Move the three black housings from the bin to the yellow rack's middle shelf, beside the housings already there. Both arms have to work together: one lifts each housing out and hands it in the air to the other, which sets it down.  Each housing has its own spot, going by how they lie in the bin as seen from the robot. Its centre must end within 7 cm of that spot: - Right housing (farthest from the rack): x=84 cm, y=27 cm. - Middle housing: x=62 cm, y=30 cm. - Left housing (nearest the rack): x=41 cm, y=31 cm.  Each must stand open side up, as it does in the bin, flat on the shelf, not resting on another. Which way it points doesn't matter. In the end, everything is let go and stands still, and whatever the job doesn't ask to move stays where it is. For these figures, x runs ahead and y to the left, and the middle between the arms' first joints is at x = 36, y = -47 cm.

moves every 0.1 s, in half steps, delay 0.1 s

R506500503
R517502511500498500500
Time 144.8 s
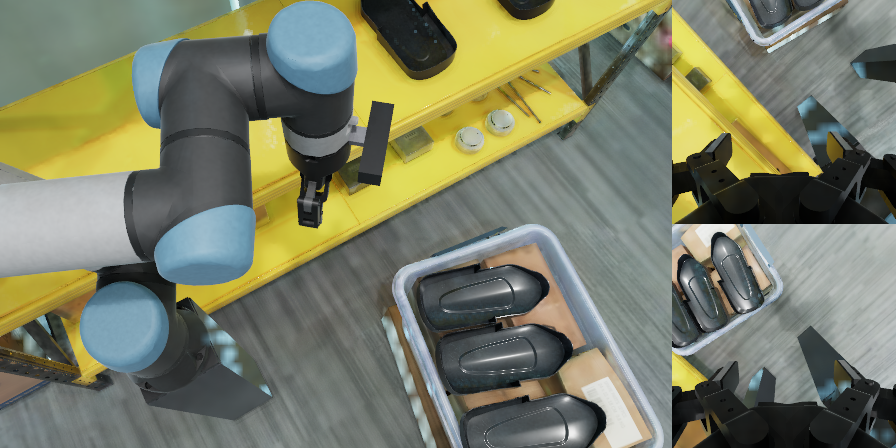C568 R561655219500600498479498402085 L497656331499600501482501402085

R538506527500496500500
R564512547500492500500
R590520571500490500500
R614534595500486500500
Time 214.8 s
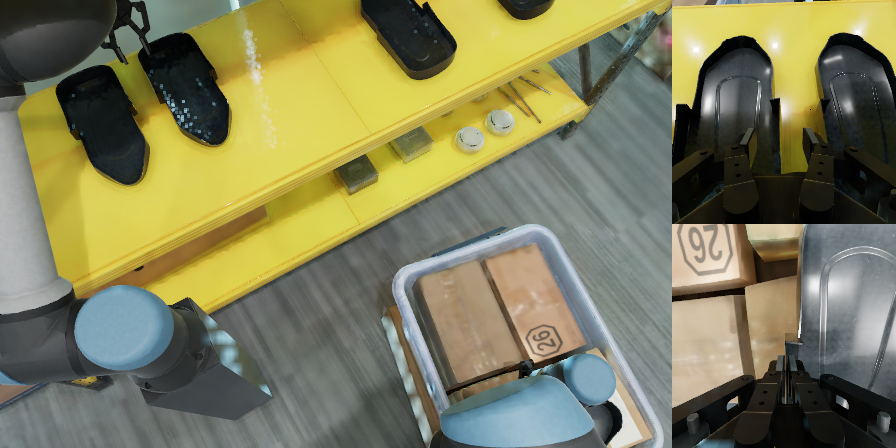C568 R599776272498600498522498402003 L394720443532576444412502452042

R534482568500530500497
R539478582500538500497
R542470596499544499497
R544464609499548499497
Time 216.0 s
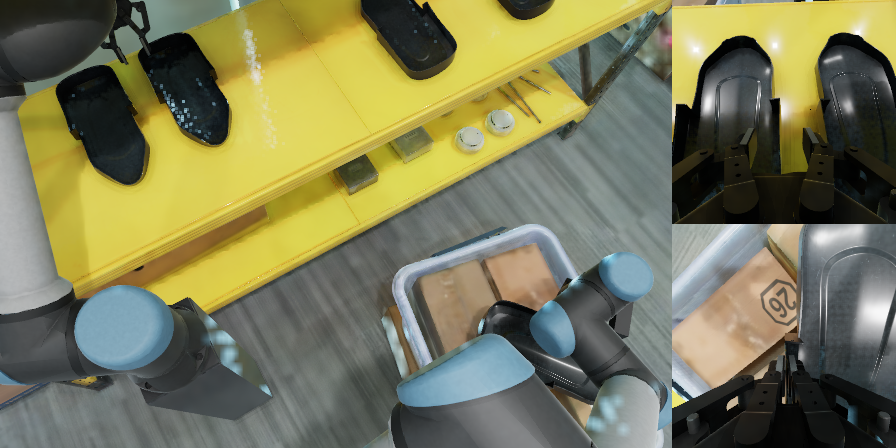C568 R613759312499600499462499408003 L394720443532576444412502452042

R493400657499570499497
R483396653500570500497
R474394647500568500497
R467394640500566500497
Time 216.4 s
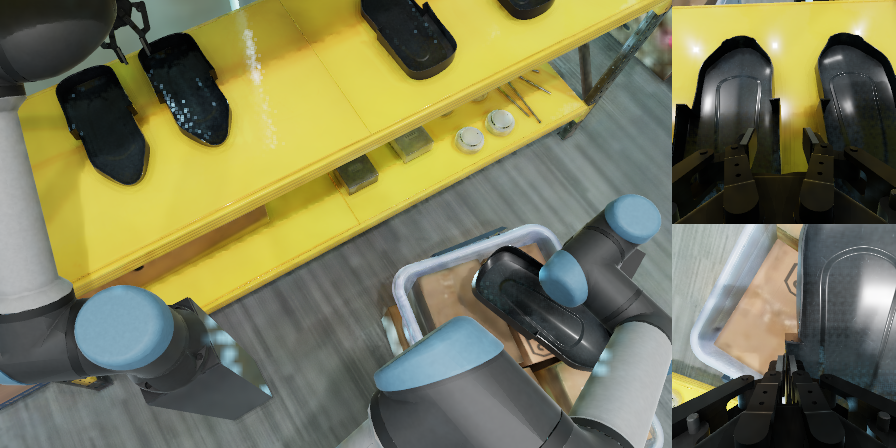C568 R613746330499600499437499423003 L394720443532576444412502452042

R462396631500564500497
R455400622500560500497
R452404610500556500497
R450412600500552500497
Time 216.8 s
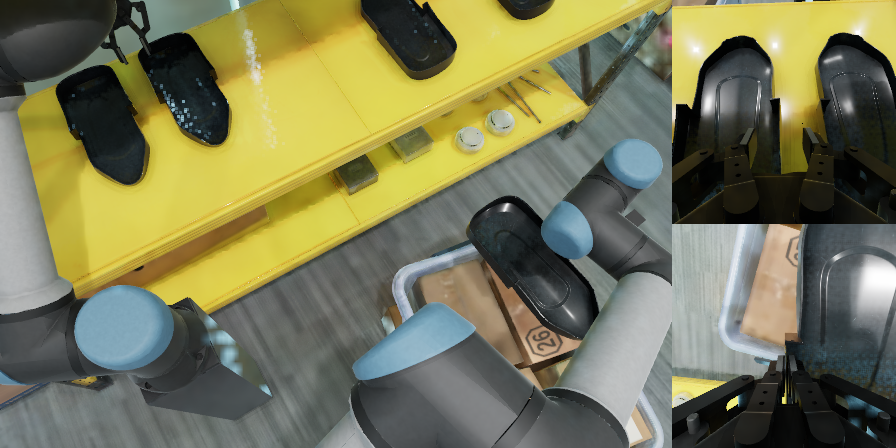C568 R609733346500600500418500442003 L394720443532576444412502452042

R452420588500546500497
R453430575500542500497
R459440561500534500497
R465454547500528500497
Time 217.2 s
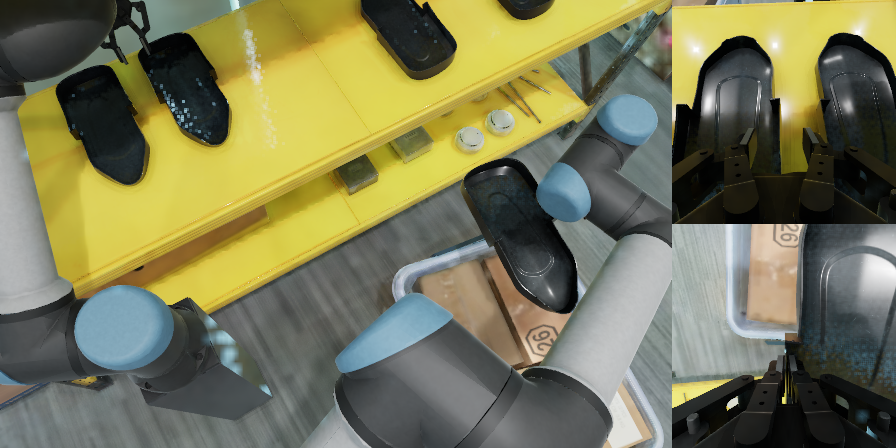C568 R604723357500600500408500460003 L394720443532576444412502452042

R474468534500520500497
R482482521499512501497
R487492513499506501497
R491500508
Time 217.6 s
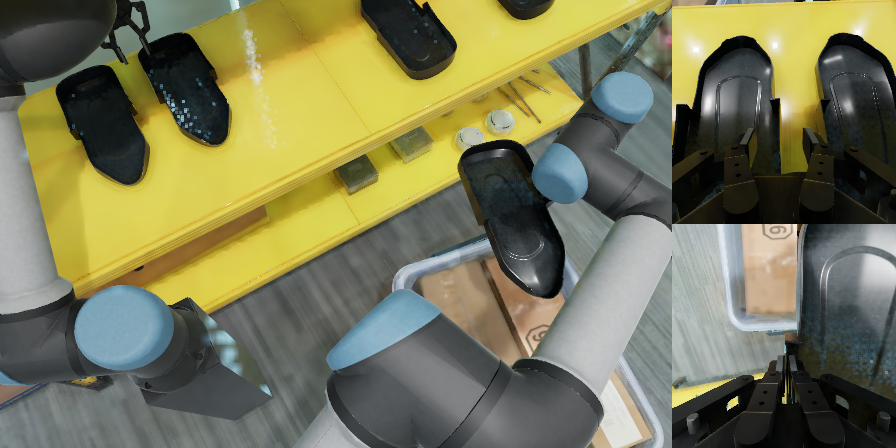C568 R601718362500600500405500469003 L394720443532576444412502452042

R493504504
R494506503
R496506501
R496506501
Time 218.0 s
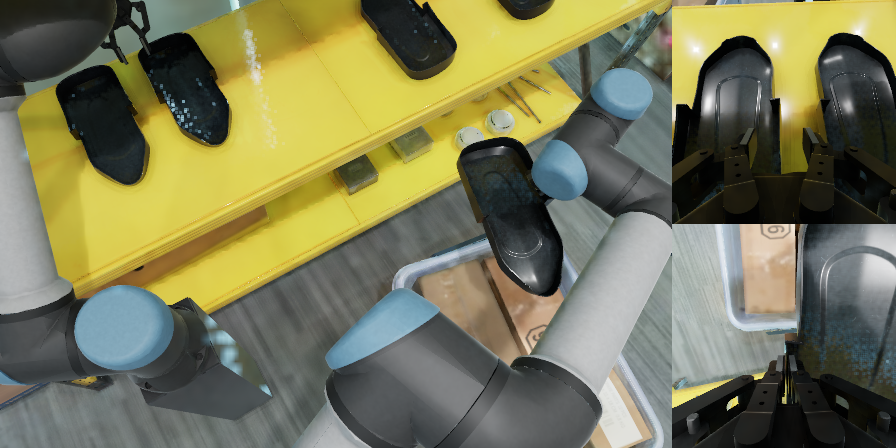C568 R600717362500600500405500469003 L394720443532576444412502452042

R499504501
hold
hold
hold
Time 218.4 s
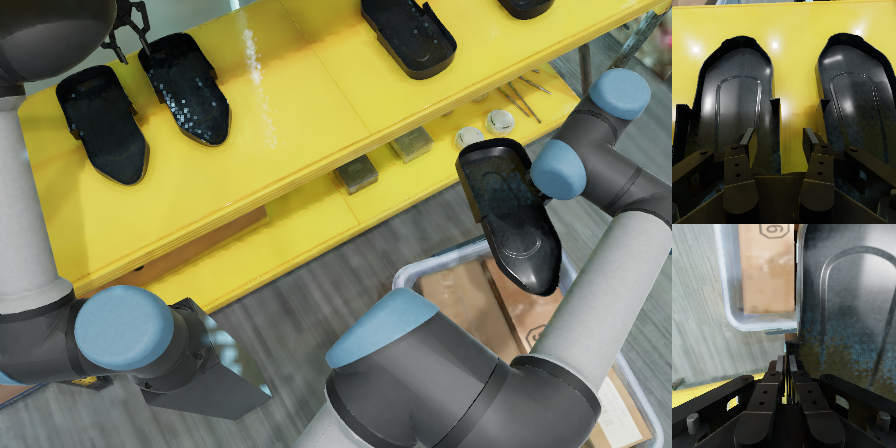C568 R600718362500600500405500469003 L394720443532576444412502452042

L514498503
L554498511501502501500
L617496521503504503500
L697494527506506506500
L777492526507508507500
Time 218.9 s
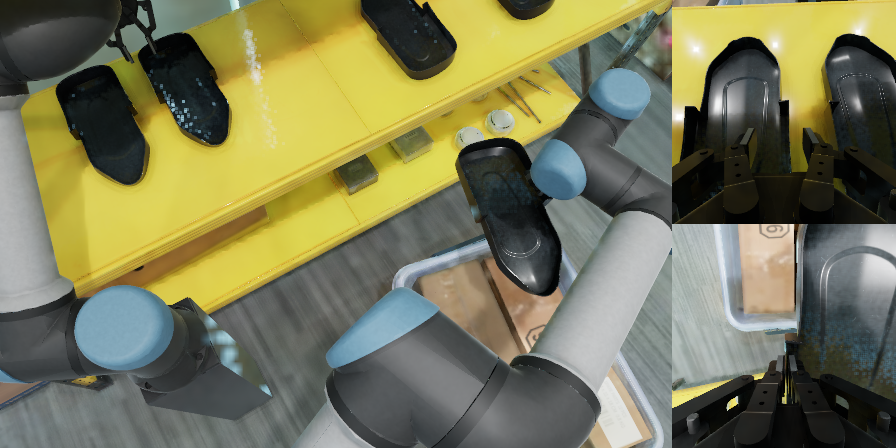C568 R600718362500600500405500469003 L399720444532577444412502452042

L739492519506508506500
L796490502506510506500
L723492495504508504500
L786488472504510504500
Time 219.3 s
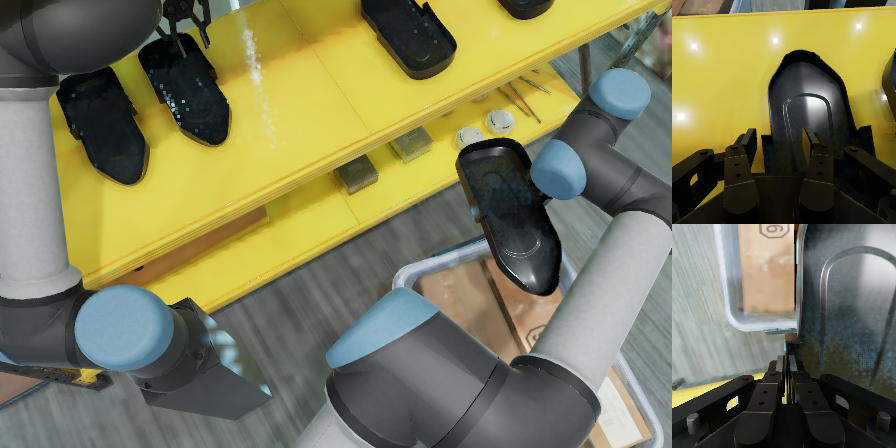C568 R600718362500600500405500469003 L429719447528579445411501455042

L722490474503506503500
L794484441503510503500
L729488447501508501500
L797482407501510501500
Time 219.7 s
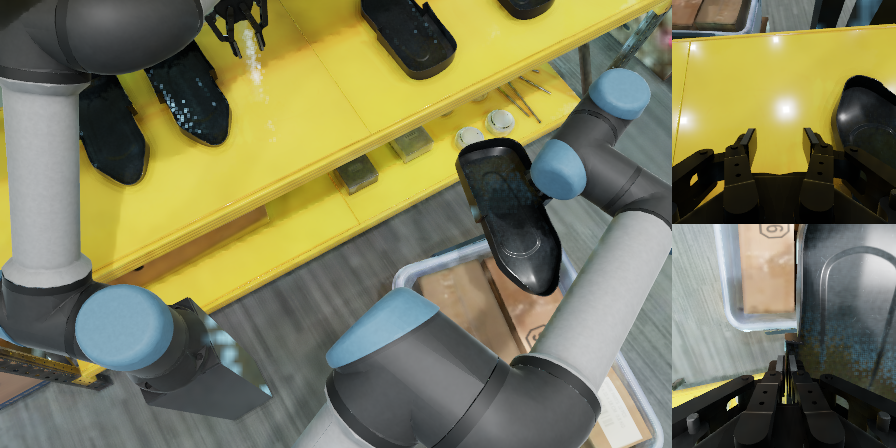C568 R600718362500600500405500469003 L460717444525580445409500458042

L729486421501508501500
L790480375501510499500
L724484396501508499500
L772478345499512499500
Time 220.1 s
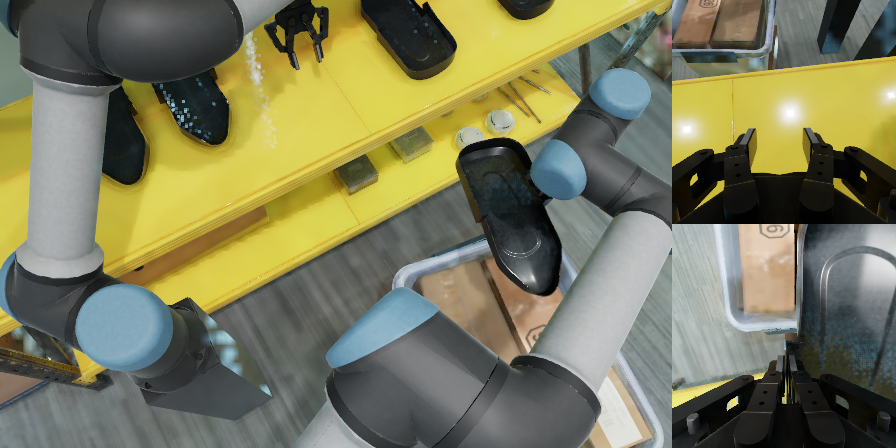C568 R600718362500600500405500469003 L491715434523580445408500462042

L707482373499510499500
L746476322497512497500
L686482358499510499500
L715476311496512499500
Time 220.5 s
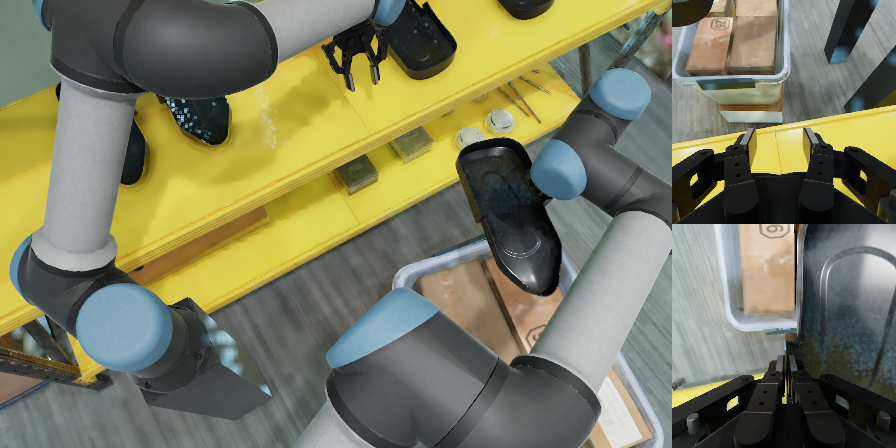C568 R600718362500600500405500469003 L519713417521580444406500466042

L660482352496510499500
L679476311494512500500
L679474285493512499500
L640478321494510500500
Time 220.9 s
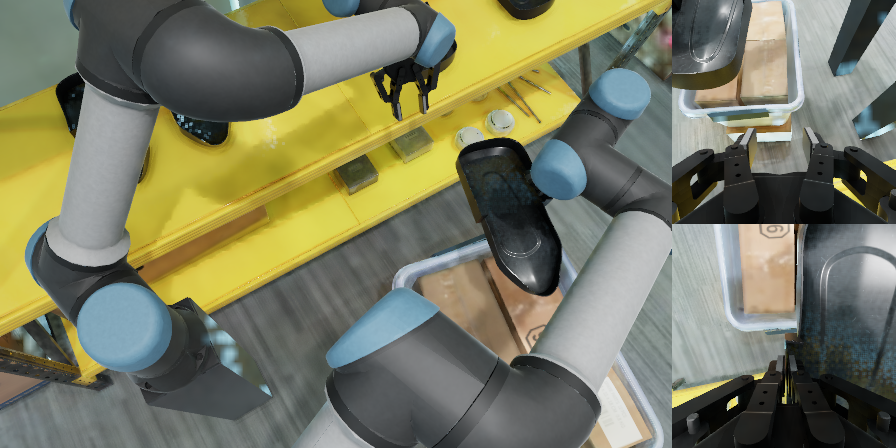C568 R600718362500600500405500469003 L541710398519579442405500470042

L630478314493510499500
L608480330494510500500
L584482360494508500500
L558488400497506500500
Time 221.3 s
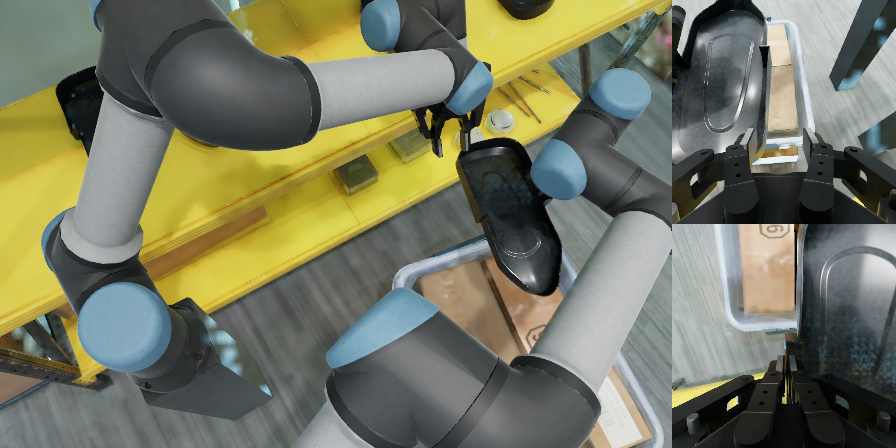C568 R600718362500600500405500469003 L558708376517577439403500474042

L535492436
L518496465
L510498482
L504500490
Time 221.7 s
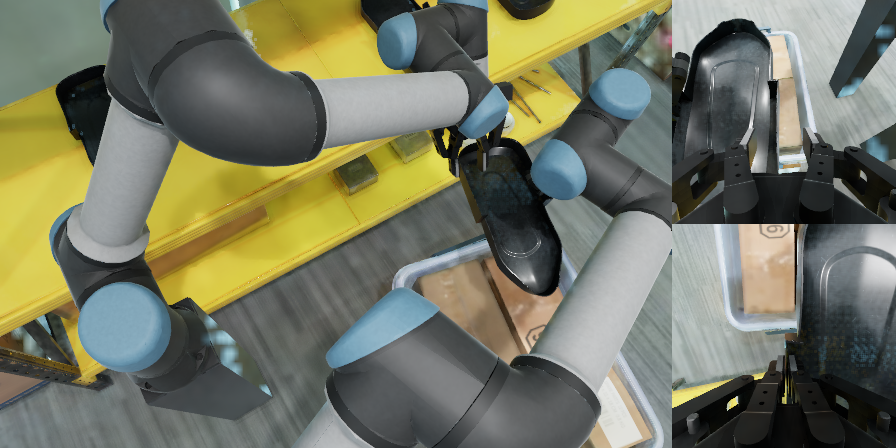C568 R600718362500600500405500469003 L563706366515577438403500476042

L503500494
hold
hold
hold
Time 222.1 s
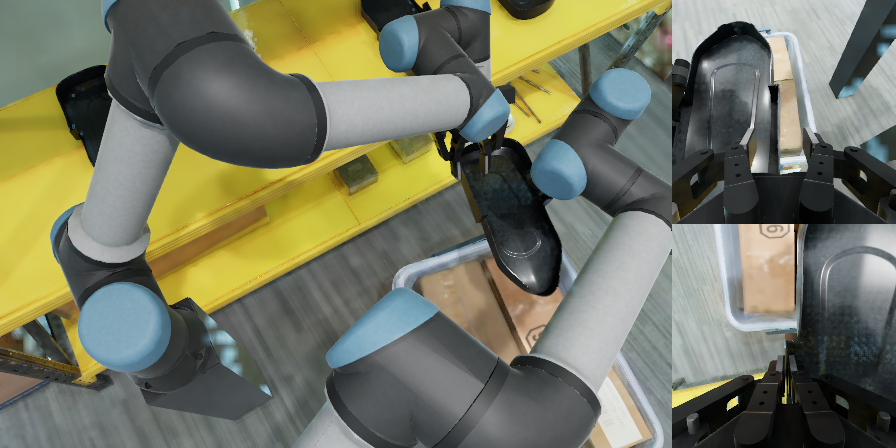C568 R600718362500600500405500469003 L564706365515577438403500476042

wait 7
L506526483
L517570446
L523592427
L520584432
L513562448
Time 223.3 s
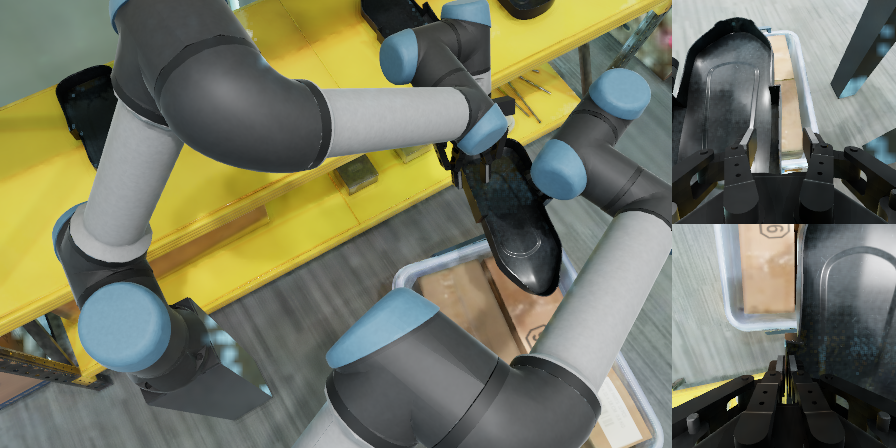C568 R600718362500600500405500469003 L565711361516577438403500476042

L507538467
L503522480
L501514487
L500510492
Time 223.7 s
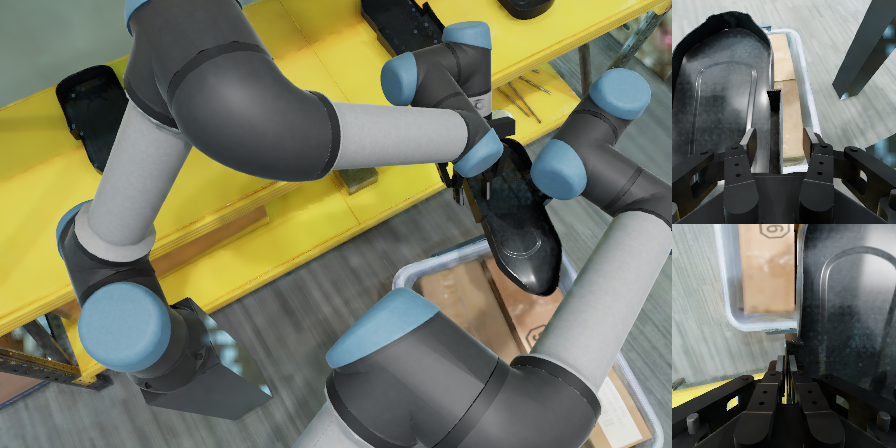C568 R600718362500600500405500469003 L567717357516577438403500476042

L500508494
L501506496
hold
hold
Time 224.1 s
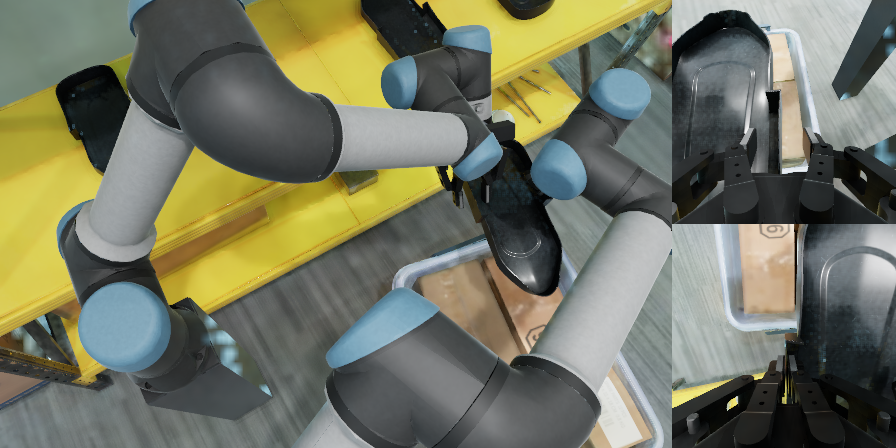C568 R600718362500600500405500469003 L567718356515577438403500476042

hold
hold
L500496503
L500496503
L500496503
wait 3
L500498503499500499460
L499498501499500499460
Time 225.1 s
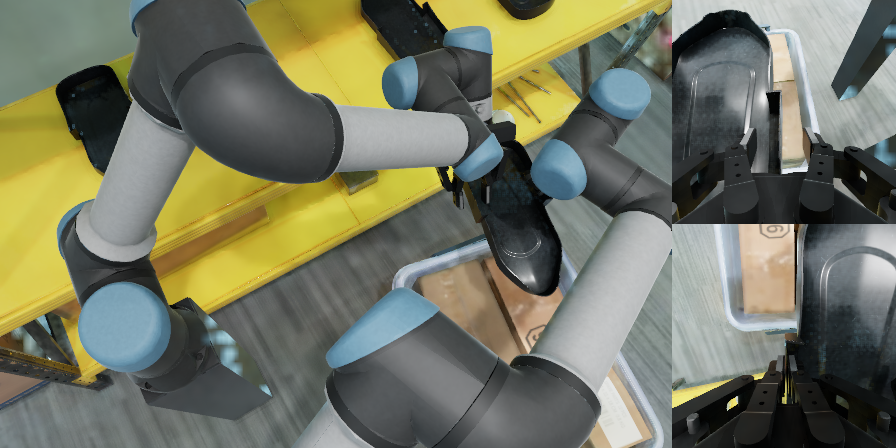C568 R600718362500600500405500469003 L567718356515577438403499476042

L499498501499500499460
hold
L500500500500500500470
L500500500500500500485
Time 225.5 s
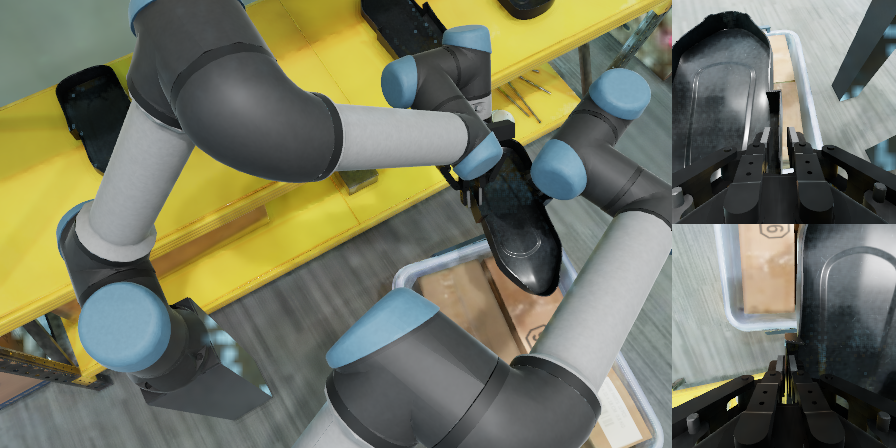C568 R600718362500600500405500469003 L567718356515576437403500476009

hold
hold
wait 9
R497500500500500500540
R497500500500500500540
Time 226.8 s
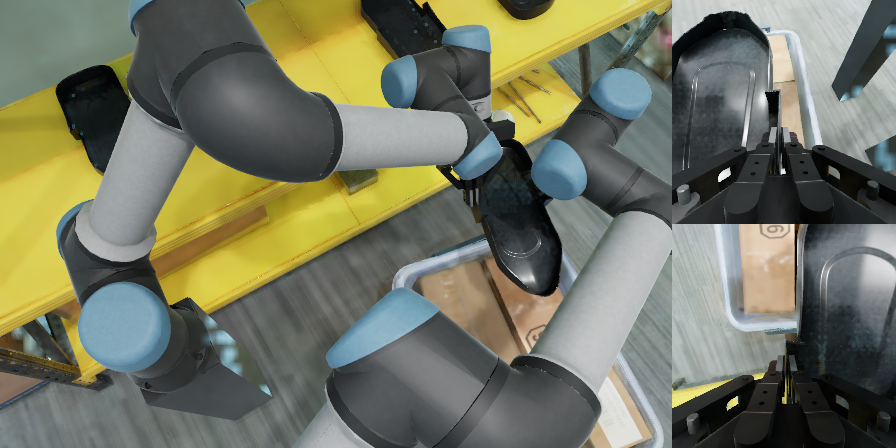C568 R600718362500600500405500469003 L566718356515576437403500476004

R499500499500500500540
R500500500500500500540
R500500500500500500533
R500500500500500500517
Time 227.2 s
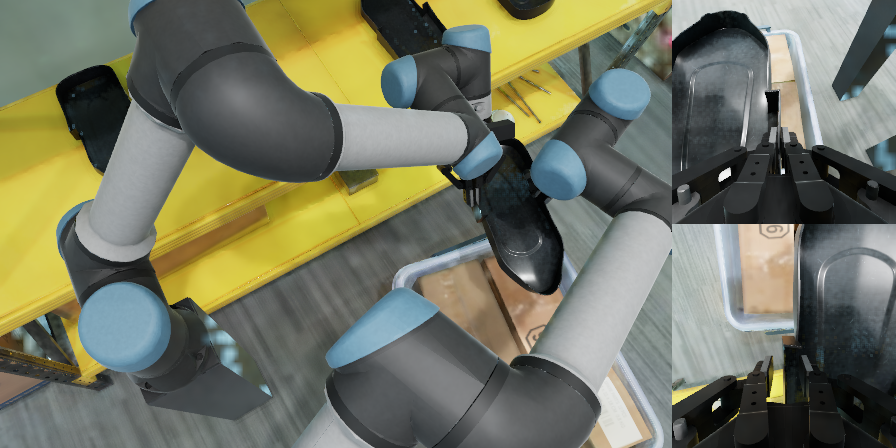C568 R600718362500600500405500469032 L567718356516576437403500476003

hold
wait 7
R501488501
R501476501
R501464501
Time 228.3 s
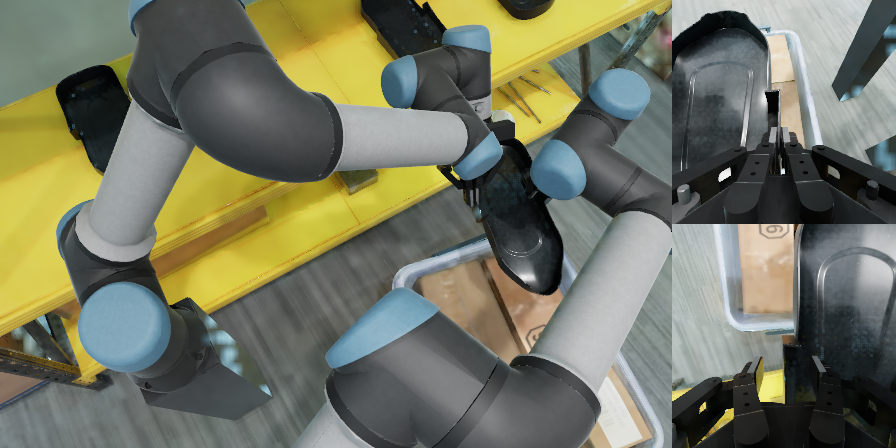C568 R600718362500600500405499469042 L567718356515576437403500476003

R501454501
R501458501
R501456501501500499540
R501454501501500499540
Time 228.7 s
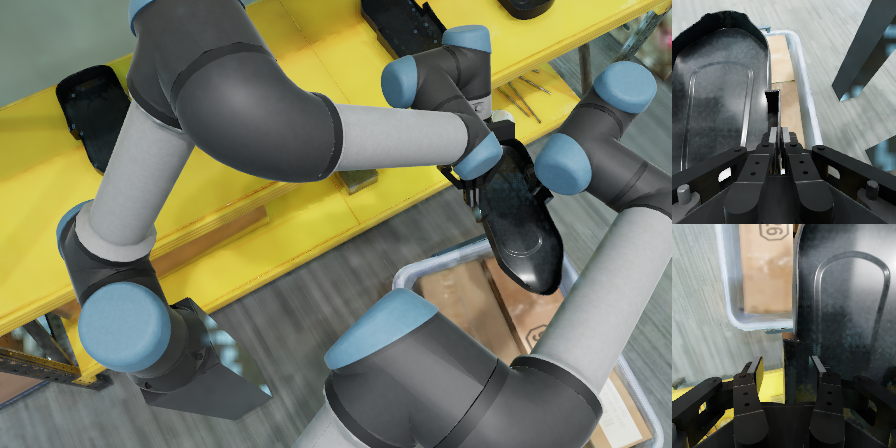C568 R600714362499600499405499469042 L567718356515576437403500476003

R500452500501500499540
R500448500501500499540
R500446500500500500535
R501446501500500500520
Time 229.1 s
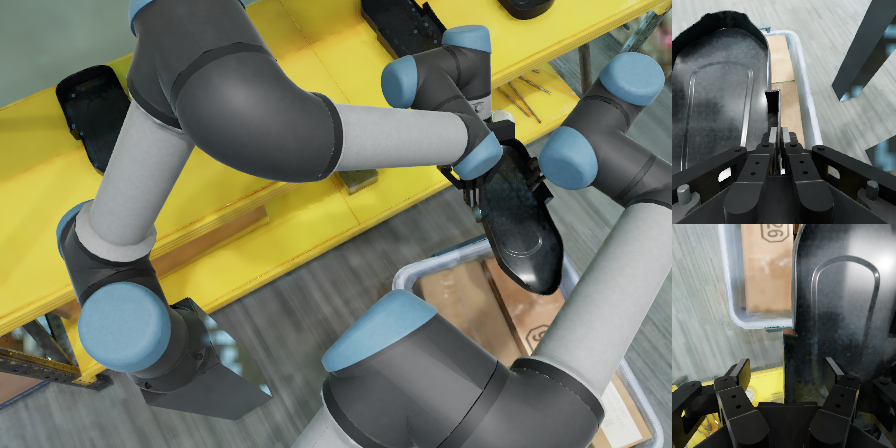C568 R600709362500600500405500469072 L567718356515576437403500476003

R501454501500500500505
R501466501
R501478501
R501486501
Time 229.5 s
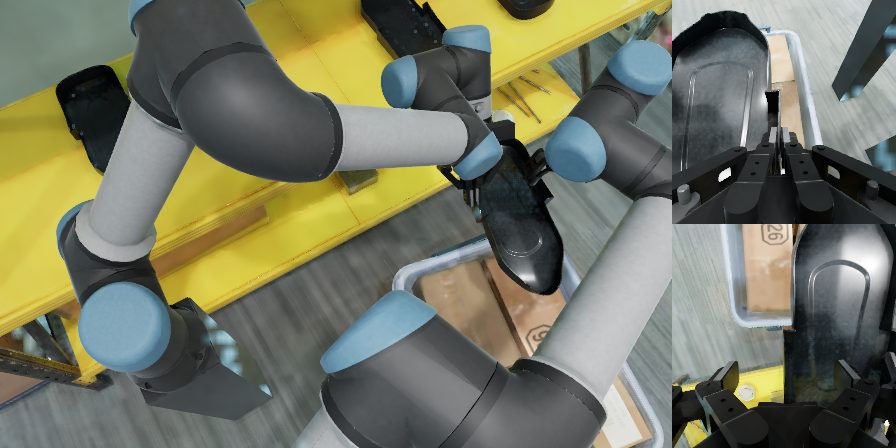C568 R600704362500600500405500469085 L567718356515576437403500476003

R501490501
R501494501
hold
hold
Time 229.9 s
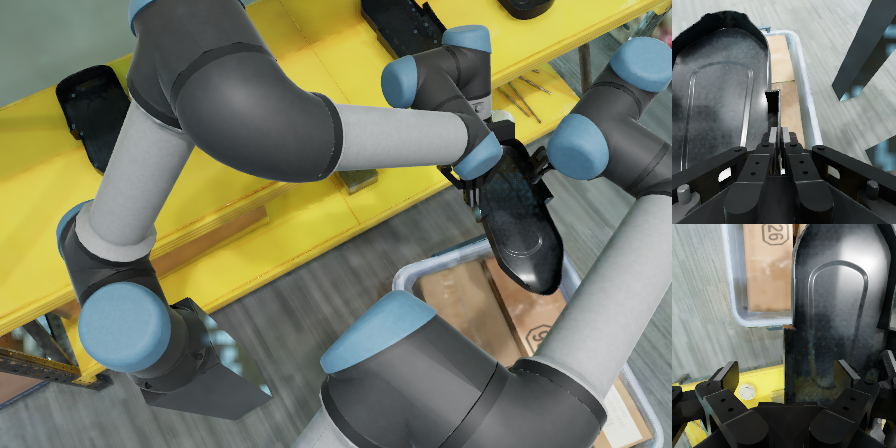C568 R600702362500600500405500469085 L567718356515576437403500476003

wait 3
L496502516
L482504558503496500497
L456506623504492501497
L416512699504488501497
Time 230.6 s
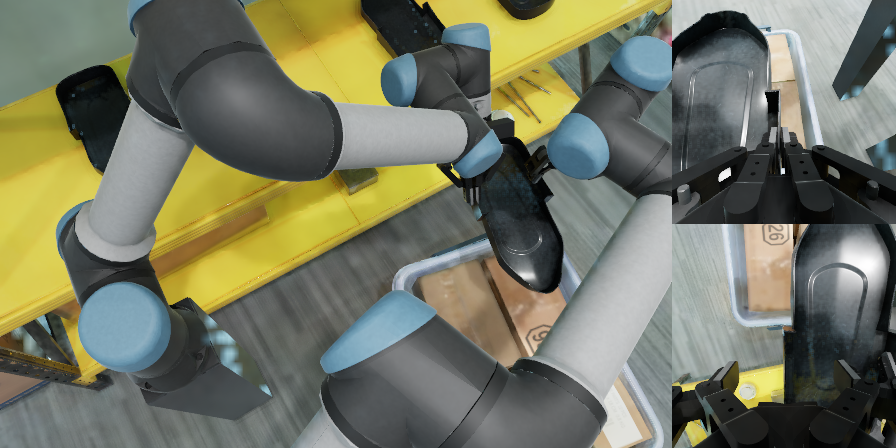C568 R600702362500600500405500469085 L566717358516577438403500476003

L365516770506484503497
L379514730504486501497
L331514767504484504497
L365512696503488503497
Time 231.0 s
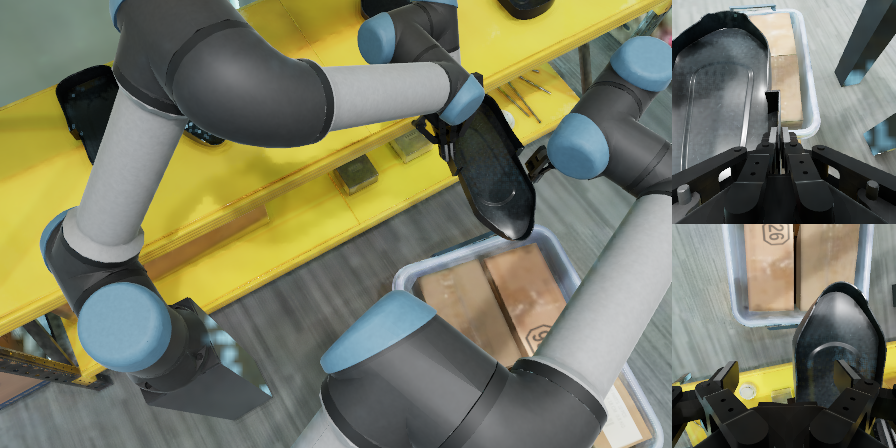C568 R600702363500600500405500469085 L555718384519578441404501470003

L307512734503486503497
L346510676500488503497
L279510715500486503497
L323508662499488501497
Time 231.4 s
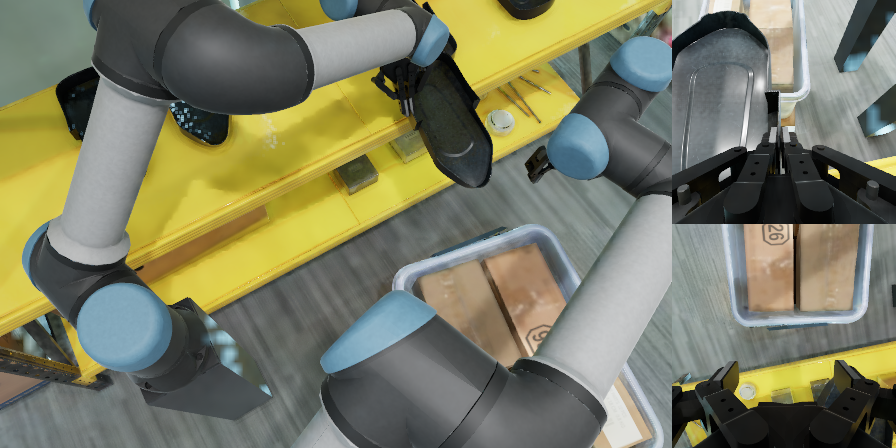C568 R600702362500600500405500469085 L536719410522579443406501465003

L254508692499486501497
L303506642499490501497
L239506661497488500497
L295506617497490500497
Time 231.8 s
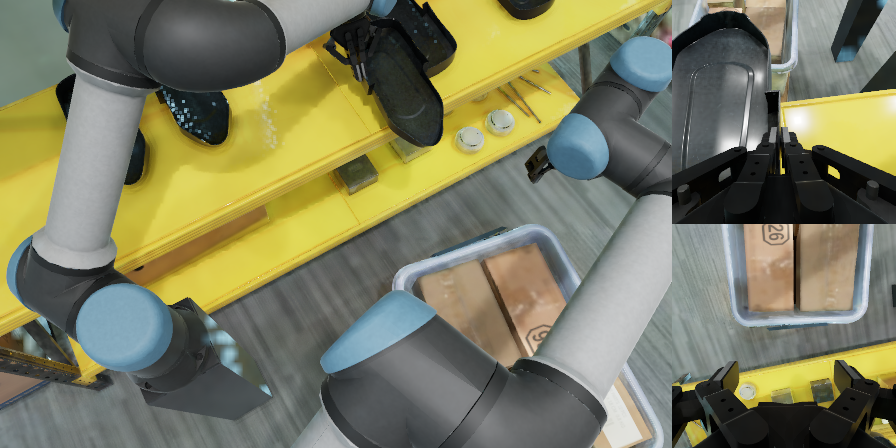C568 R600702362500600500405500469085 L512719432524579444408500460003

L240504624494488500497
L298504589497490500497
L258502589494490500497
L241500577494490497497
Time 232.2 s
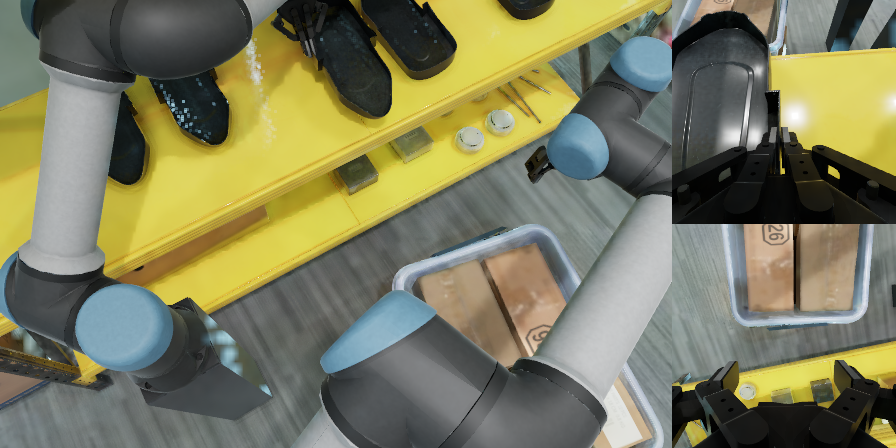C568 R600702362500600500405500469085 L485719446527579444410500456003

L289502558496492499497
L298500546494492497497
L343502529496494499497
L388504518496496499497
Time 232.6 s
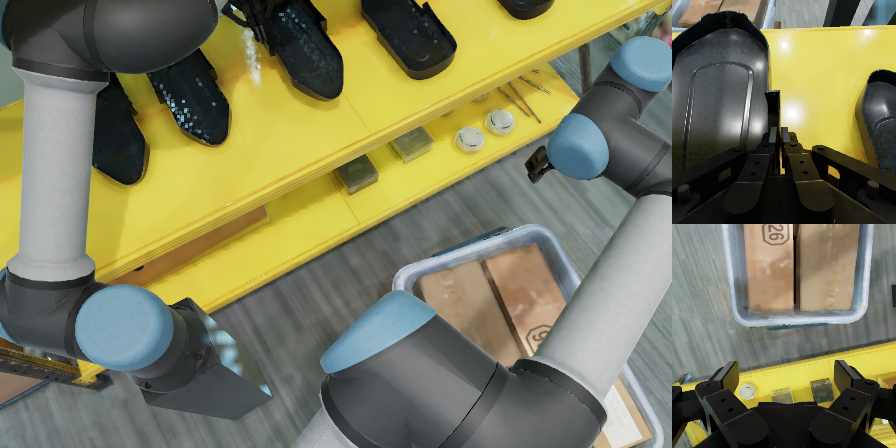C568 R600702362500600500405500469085 L459718455530578444412500453003

L428504510
L459506504
L477506500
L487506499
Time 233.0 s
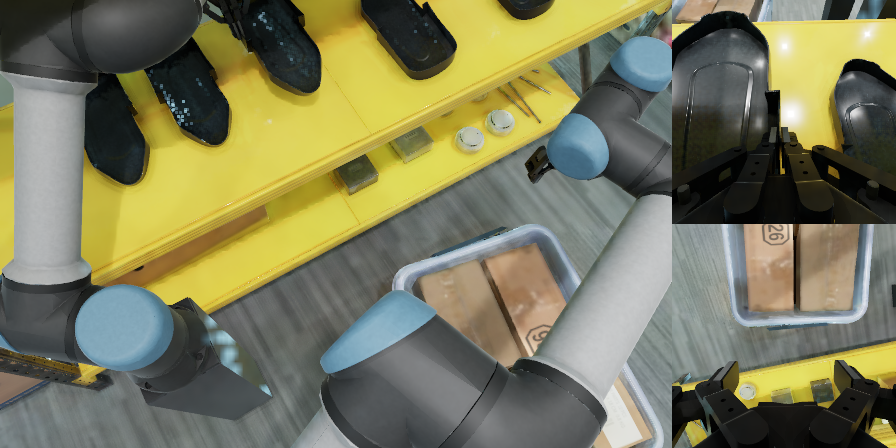C568 R600702362500600500405500469085 L449718457531577444412500452003

L492506497
L494506497
L496504499
hold
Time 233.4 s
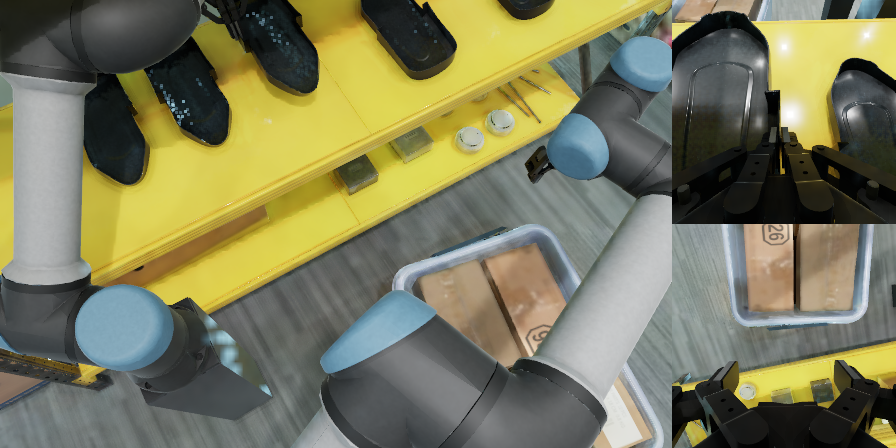C568 R600702362500600500405500469085 L448719456531577444412500452003

hold
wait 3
L503510500
L503524500
L503534500
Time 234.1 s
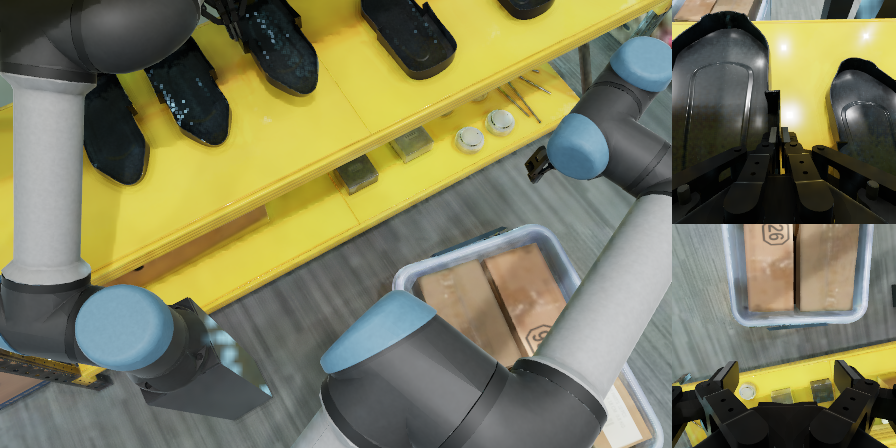C568 R600702362500600500405500469085 L447719456531576443412500452003

L501544499
L501538499
L500540497
L500542497
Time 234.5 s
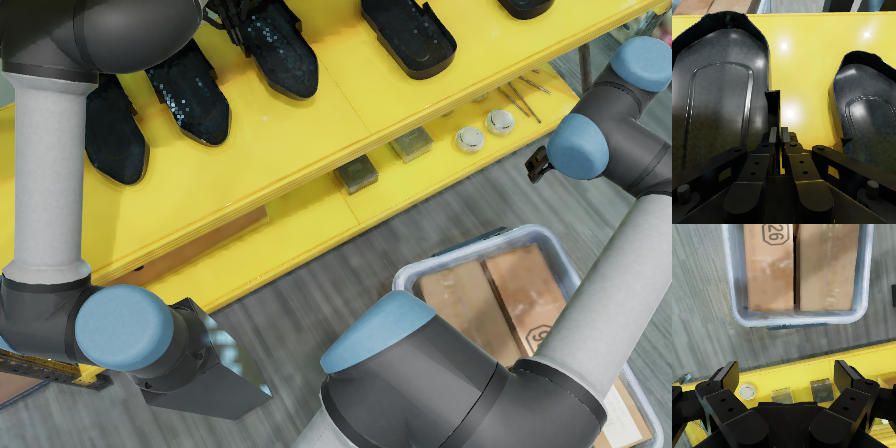C568 R600702362500600500405500469085 L447723457531577444412500452003

L501546496499500501497
L501550496
L501542496
L501544496
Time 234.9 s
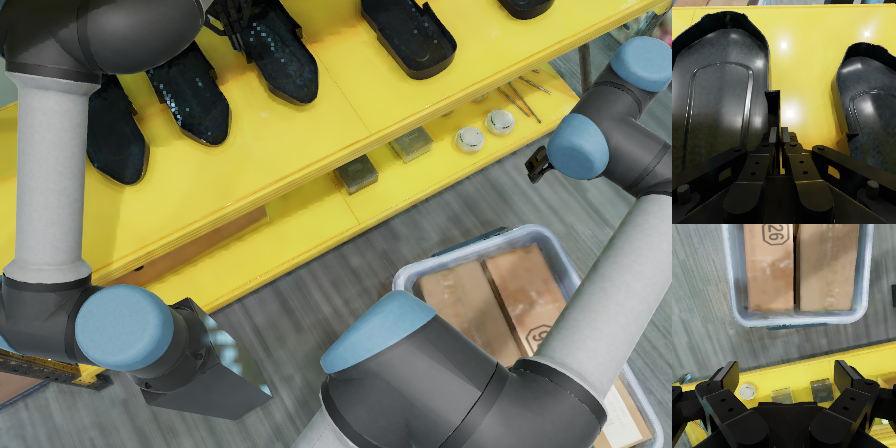C568 R600702362500600500405500469085 L447728456531577443412500452003

L503544497
L503538497
L503538497499502501497
L503536497
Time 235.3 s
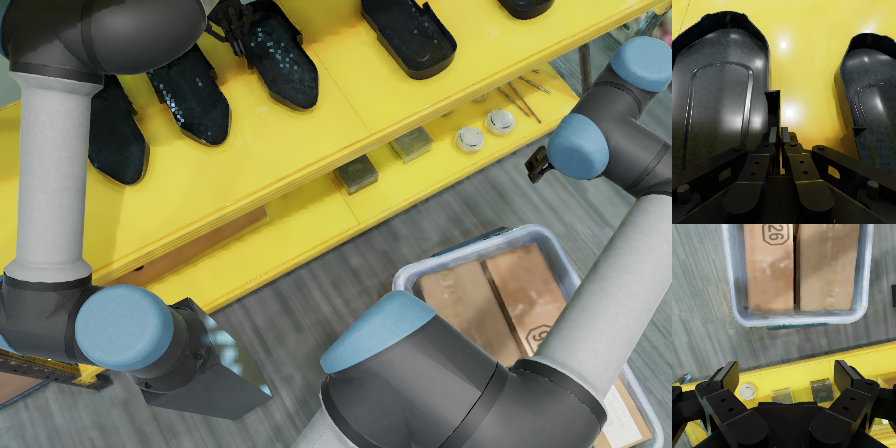C568 R600702362500600500405500469085 L447733456531576443412499452003

L503528497499502501540
L503520497499500501540
L503514497499500501540
L503508497499500501540
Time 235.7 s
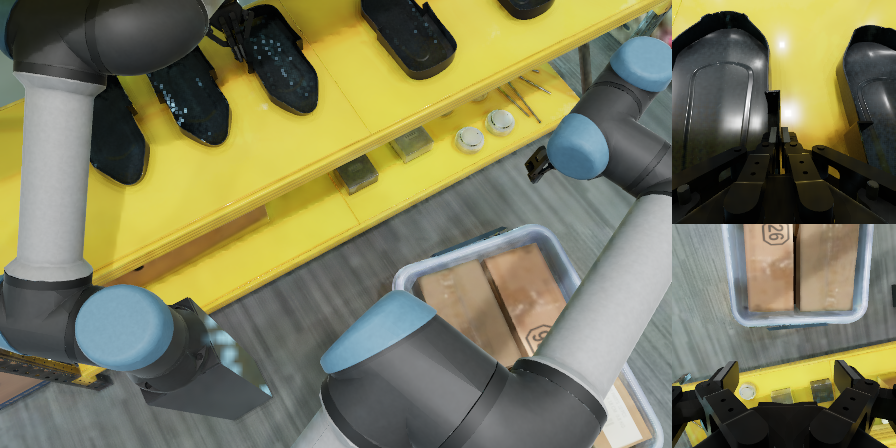C568 R600702362500600500405500469085 L447736456530576443412499452009

L503506497500500500528
L504504499500500500513
L504504499
hold
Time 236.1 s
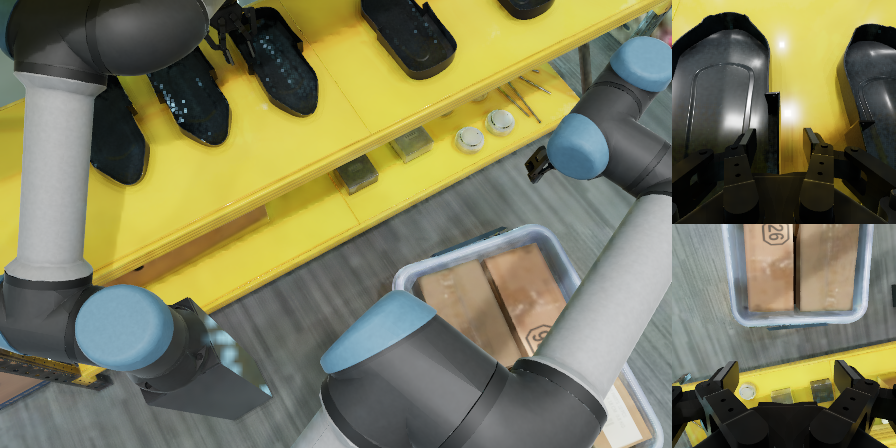C568 R600702362500600500405500469085 L447737456530576443412499452043

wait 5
L496488504
L494476508
L491466514
L490458516
